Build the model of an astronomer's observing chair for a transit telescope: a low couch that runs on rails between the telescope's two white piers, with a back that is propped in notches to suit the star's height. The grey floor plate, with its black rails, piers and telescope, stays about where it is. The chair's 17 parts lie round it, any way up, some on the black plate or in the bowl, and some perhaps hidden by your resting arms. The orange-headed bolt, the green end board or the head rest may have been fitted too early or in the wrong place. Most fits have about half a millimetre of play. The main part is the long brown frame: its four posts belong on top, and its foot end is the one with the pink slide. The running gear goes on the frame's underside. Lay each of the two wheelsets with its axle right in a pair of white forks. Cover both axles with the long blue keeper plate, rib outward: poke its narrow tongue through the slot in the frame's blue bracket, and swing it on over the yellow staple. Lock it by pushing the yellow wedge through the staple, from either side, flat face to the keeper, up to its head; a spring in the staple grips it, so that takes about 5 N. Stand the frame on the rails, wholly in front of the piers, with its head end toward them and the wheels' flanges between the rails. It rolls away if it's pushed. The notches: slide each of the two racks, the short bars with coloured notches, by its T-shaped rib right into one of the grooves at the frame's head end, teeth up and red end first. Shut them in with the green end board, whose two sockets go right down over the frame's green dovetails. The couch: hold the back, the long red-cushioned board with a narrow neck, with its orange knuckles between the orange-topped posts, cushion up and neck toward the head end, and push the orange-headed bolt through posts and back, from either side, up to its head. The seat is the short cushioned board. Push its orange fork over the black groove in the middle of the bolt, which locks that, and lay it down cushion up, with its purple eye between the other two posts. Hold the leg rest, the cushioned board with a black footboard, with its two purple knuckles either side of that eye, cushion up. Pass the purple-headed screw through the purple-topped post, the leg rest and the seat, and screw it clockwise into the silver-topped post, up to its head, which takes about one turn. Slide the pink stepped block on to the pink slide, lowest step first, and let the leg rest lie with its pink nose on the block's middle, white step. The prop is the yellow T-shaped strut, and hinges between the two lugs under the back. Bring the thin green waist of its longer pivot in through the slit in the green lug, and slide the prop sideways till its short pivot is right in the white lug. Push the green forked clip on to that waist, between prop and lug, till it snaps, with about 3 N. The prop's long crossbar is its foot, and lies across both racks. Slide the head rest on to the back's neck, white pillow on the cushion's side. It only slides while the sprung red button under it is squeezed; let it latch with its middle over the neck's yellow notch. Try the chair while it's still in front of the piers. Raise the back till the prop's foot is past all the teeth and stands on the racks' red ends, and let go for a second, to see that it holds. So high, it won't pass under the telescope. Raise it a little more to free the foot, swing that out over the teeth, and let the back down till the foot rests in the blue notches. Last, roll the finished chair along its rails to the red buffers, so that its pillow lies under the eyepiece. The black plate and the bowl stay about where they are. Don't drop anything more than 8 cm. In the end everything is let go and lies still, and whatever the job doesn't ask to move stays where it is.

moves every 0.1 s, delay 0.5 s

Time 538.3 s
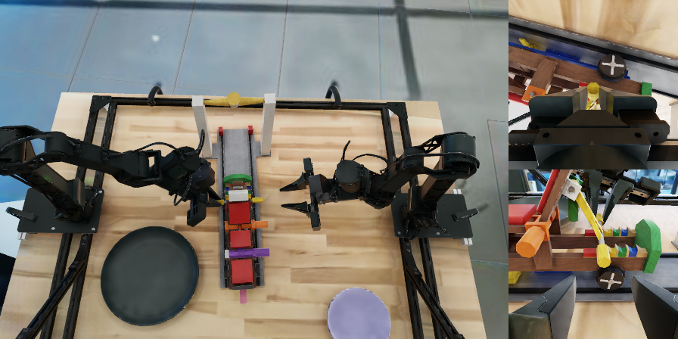C567 R524737331404526495495500600040 L484741330572568487494525597013

L500498509511500500490
L499499508510499500490
L499499507509499500490
L500499505509500501490
L500499505508500501490
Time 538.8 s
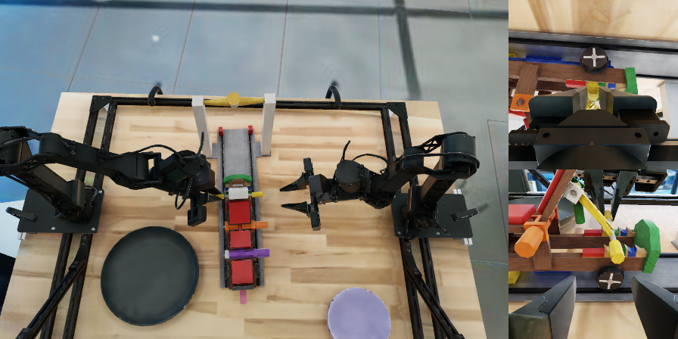C567 R524737331404526495495500600040 L484740335571571502494503600013

L501498506508500500490
L500499506508500500490
L500501503504500500490
L500504501499500500490
L500505500
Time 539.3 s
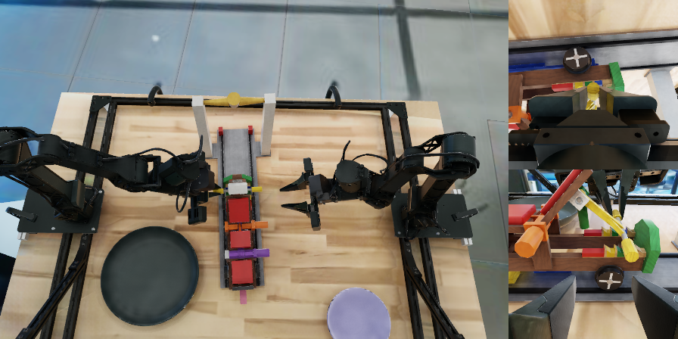C567 R524737331404526495495500600040 L483740338570570513495488599013

L500505500497500500490
L501504501
L501504501
L500504501499500500490
L500502501
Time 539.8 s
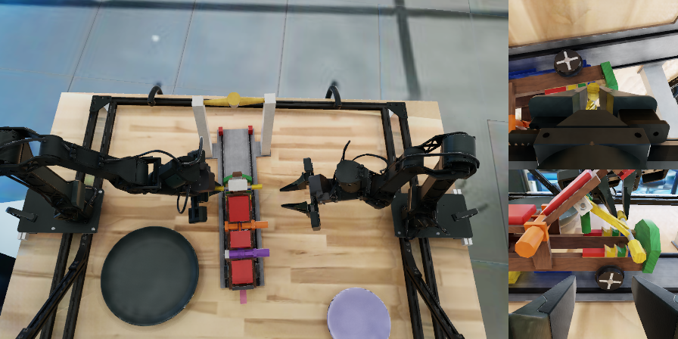C567 R524737331404526495495500600040 L483741340570569516495483598013

hold
hold
hold
hold
hold
